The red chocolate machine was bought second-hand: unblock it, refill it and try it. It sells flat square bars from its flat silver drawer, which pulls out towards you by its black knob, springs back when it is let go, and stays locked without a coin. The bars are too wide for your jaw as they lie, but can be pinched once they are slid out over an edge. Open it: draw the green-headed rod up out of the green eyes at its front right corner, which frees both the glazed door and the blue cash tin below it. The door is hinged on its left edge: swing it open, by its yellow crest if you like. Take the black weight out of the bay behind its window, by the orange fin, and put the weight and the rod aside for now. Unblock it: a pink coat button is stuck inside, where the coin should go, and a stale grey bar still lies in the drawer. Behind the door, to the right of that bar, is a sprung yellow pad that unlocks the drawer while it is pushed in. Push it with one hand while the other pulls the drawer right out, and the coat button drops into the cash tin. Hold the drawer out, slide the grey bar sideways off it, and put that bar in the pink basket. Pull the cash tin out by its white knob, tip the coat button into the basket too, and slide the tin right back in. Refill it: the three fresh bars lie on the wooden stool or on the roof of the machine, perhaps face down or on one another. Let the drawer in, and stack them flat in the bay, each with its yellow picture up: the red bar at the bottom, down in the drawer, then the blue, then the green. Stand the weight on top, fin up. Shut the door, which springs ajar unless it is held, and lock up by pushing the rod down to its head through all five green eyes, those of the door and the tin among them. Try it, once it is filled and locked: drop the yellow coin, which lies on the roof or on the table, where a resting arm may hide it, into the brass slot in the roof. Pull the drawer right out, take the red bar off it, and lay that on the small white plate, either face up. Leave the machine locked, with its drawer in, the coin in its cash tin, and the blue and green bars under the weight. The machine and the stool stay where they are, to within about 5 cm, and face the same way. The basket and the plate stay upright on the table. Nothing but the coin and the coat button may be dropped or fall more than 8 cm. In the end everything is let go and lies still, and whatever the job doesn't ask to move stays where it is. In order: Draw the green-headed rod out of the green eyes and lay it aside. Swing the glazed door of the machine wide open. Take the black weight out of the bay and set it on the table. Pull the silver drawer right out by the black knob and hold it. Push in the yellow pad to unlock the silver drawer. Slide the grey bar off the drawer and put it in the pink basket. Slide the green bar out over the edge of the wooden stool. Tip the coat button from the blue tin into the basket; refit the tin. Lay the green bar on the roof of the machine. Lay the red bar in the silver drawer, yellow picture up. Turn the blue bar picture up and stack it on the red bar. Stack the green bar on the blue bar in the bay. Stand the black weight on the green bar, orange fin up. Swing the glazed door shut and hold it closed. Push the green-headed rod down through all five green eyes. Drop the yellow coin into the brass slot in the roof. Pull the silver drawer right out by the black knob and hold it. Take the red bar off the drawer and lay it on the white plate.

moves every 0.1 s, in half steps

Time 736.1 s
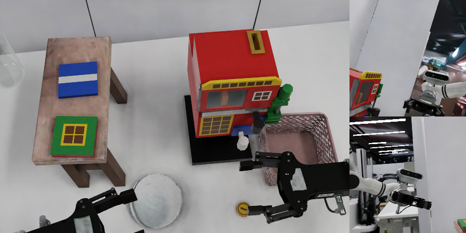C562 R525640296400503492492505600061e591614260 L489631285595492531526465410061e439615223

R519498524500510498470 L508506515504490502463
R539496547502520498471 L515510530505480505463
R548496558502524496481 L516512532505476505475
R548498556502524496500 L518514532505476505493
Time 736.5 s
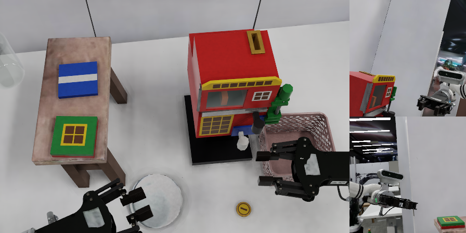C562 R532639305400504505505504600032e594614259 L491633290591494542539470413025e445617217

R550496558502526496500 L520514533505474505500
R548496556502524496500 L521512531505476505500e537506458
R548496556502524496500e524498487 L523514531505476505500e535502458
R550496558502524496500e524500487 L520514533506474503500
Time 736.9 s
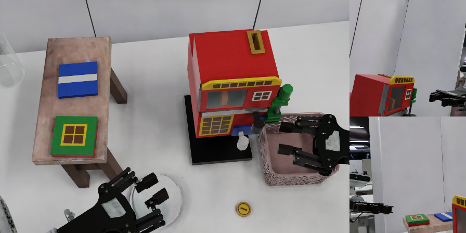C562 R541638317403506522522503597032e597614257 L496636297582495557554476419025e454619209

R552498556502524496500 L523512531506474503500
R550496556502524496500 L525512529504474502500
R550496556502526496500 L527510529504474502500e523492456
R546496554502524496500 L521512529504476502500
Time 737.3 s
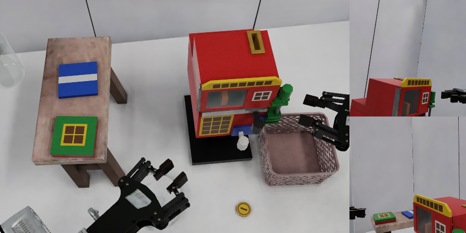C562 R551638328408508539539500592032e599614256 L502638303571494570568482429025e463618203

R527496531502514498500 L506510517500484502500
R509498509 L511506523500482502500
R504500502 L521506529502476504500e505490470
L521508527500478502500
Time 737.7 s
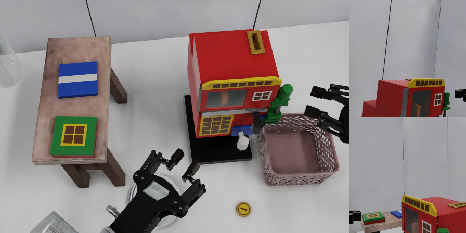C562 R553637331410509542542500591032e599614255 L506639308561495579578485439025e465617198

L506508515498486502500
L502500516498488502500
L504496519498490504500e491496487
L504496517496490504500e489496489
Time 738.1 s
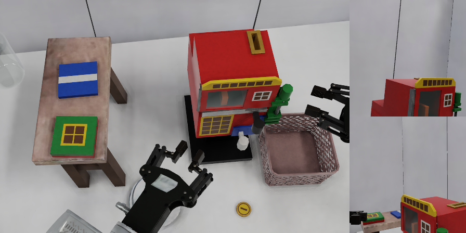C562 R553637331410509542542500591032e600614255 L507639311555497583582486445025e465616196

L501498512496492504500
L501500510496494504500
L501500512496494504500
L505498511498494504500e486498496
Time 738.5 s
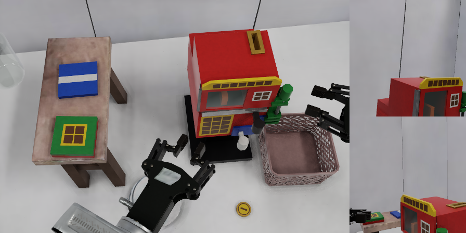C562 R553637331410509542543500591032e600614255 L508638314551501586586487450025e465616194

Re509500493 L505498511498494504500e482498498
Re509500493 L501500506
hold
hold
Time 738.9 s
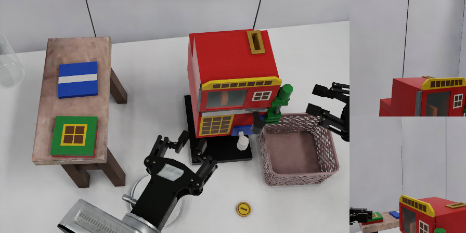C562 R553637331410508543543499590032e601614255 L508638315549503587587487452025e463615194

hold
hold
hold
hold
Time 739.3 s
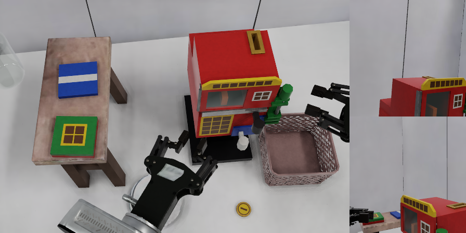C562 R553637331410508542542499591032e600614255 L508638315549503587587487452025e461615194

hold
R475504511 L504498500487502509500
R447506524498500500500 L506498499472504517500
R441504521 L506498501469504525500
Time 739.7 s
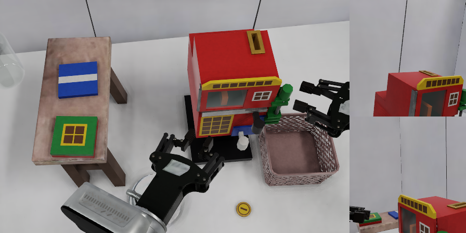C562 R548638334410509543543500590032e598615255 L510637315550516585586484452025e446613200

R456502515 L501500506468502529500
R477502507500500500468 L504494515467500528500
R488498503500500500468 L508494517463500528500e454444706
R496498500500500500481 L518486520465500524500
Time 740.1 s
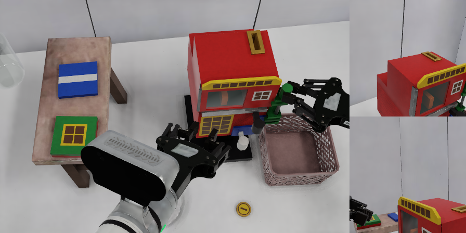C562 R544638336410509543543500590016e595615256 L512635318544545578589488456025e426602237

R496500500500500500484 L523476525467498520500
R496500500500500500484 L529470528467496520500
R498500500500498500484e510498497 L535466526467496520500
R498488498e511500493 L541464527467496520500
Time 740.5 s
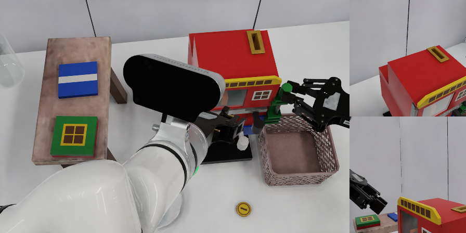C562 R544638336410509543543501590016e596615256 L516630324533568565592492462025e439588268

R498476498 L543462525469498521500
R498448498 L550456524471498523500
R498430500 L552454524471498525500
R496428498 L539468509482500514500
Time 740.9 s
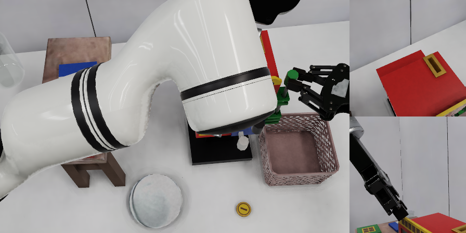C562 R544628336410510543543502590016e596616254 L524622330519584551594500466025e459571282

R498440498 L520486498
R498450498e513500489 L502504496
R498472498e517500490
R502476498
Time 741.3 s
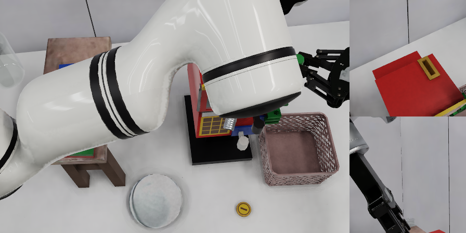C562 R543620336410509543543501590016e597616253 L526621330518585549594500466025e462569282

R502476498
R500474498
R500480498
R500482500
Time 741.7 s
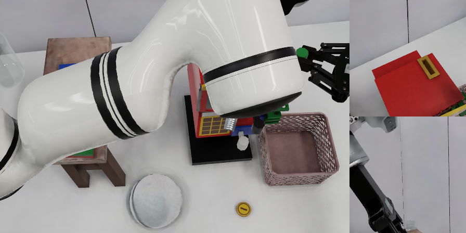C562 R543615336410509543543501590016e599615253 L526621330518585549594500466025e462569282

R500484500e515498494
R500484500e517498492
R506488501
R504488502
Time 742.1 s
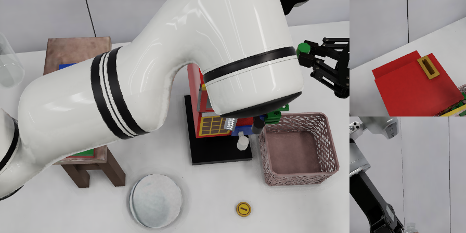C562 R543613336410509542543501590016e601615252 L526621330518585549594500466025e462569282

R500490500
R500494500
hold
hold
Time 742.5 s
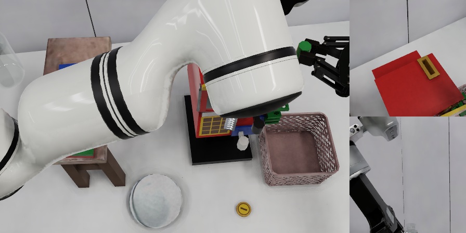C562 R543612335410509542543501590016e601615252 L526621330518585549594500466025e462569282

hold
R517502490499500494490 L505506529
R533504480497498488490 L509510557
R541508475498498484490 L512510568502500498500
R526504487499500490490 L510504539
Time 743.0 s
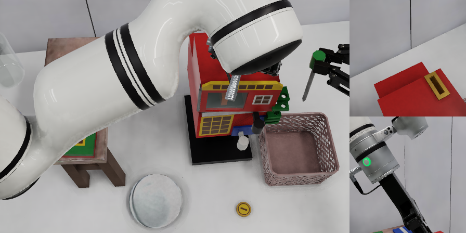C562 R548613332410517541542499591016e605613251 L527623340518585550594500466025e465569282

R514516487494498481490 L507522505
R506530483489496471490 L507544489
R506538481492494465490 L505534458
R508538481492494467490 L503510436
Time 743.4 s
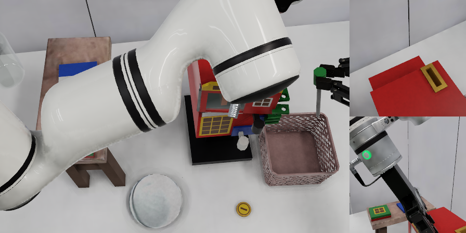C562 R550619328414536537539498592016e610611252 L528628336519585550594499466025e464572282

R506526487495496477490 L502502448
R506528487495496477490 L486506448
R504538482491494471490 L477504439
R504528486495494477490 L478506451
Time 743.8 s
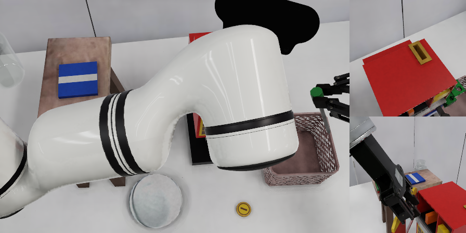C562 R550625325421552532535497594016e613609254 L527628324519585550594499465025e461575281

R505530489495494477490 L462504461
R506544485491496471490 L447502458
R504534486495496477490 L451504468
R506536487495494477490 L446504482
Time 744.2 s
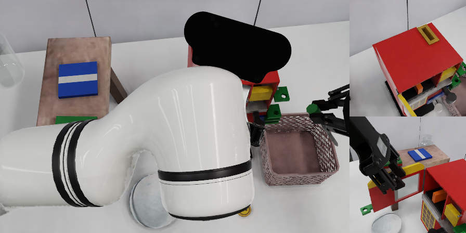C562 R551632322429565527532496595016e614607257 L520628317519585550594500465025e456577280

R508550483491494473490 L433502486
R504540486495496477490 L439504491
R506546487493496475490 L441502505
R506560481491494471490 L434500516
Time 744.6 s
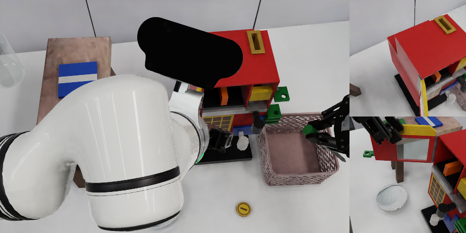C562 R552642319441578520529497596016e613605260 L509628315519585549593500464025e445578276

R504540486494494479490 L448502514
R502540486494496481490 L464502516
R504558482493496475490 L467500522
R502550482492494479490 L467500522
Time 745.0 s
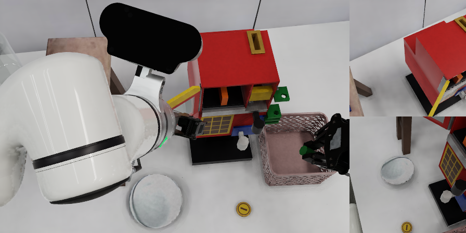C562 R554654315456589513524497597016e610605263 L500628320519585550594500465025e436578272

R502548484494494479490 L469502521
R504560482493496475490 L471502523
R500556482492496479490 L469502523
R500556484494496479490 L494492497502496498500
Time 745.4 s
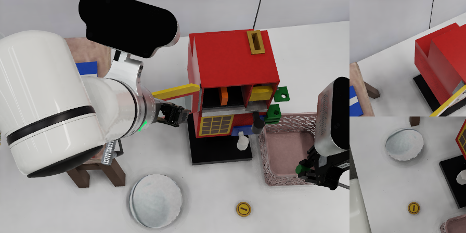C562 R555666311471596507521499598016e606606265 L495628324518585550594500466025e433577271

R502564480495494475490 L515484474504494496500
R500562480495494477490 L526482467
R500560482494496479490 L530512487510494497500
R500564480495496477490 L536540506517488494500
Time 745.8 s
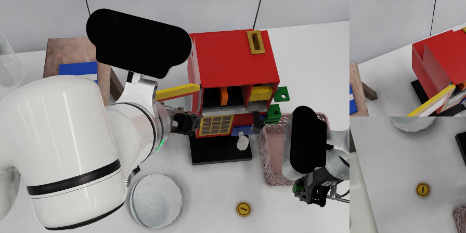C562 R556679307488599502517500599016e600608266 L500628321517581557596499472025e437580271

R501564478495496477490 L537552508517488492500
R498564480497496477490 L537548512519486492500
R500566480497496477490 L537546512521484492500
R496562481496494481490 L535542510519486494500
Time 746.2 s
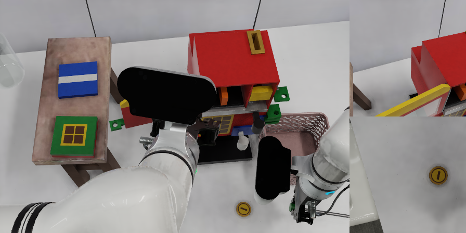C562 R558693302505600499514500599016e592610267 L507638324514571569598497482025e446592269

R495562489499496490490 L543528511519480496500
R496566496500498496490e483500504 L553520512520472498500
R498554496e493496507 L568492506518472502500
R500534500 L570470502514474504500
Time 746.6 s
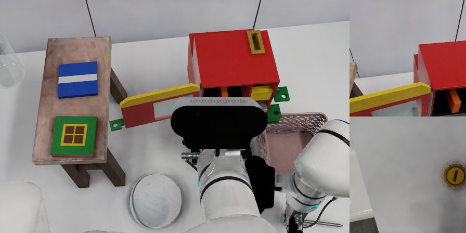C562 R557705301508600499513500599016e588611267 L516640327498561579600499503025e465599268

R500520504 L555470498510482503500e603470516
R498508500500500500515 L529488495504494500500e544472517
R498506500500500500515 L506494501
R498504500500500500511
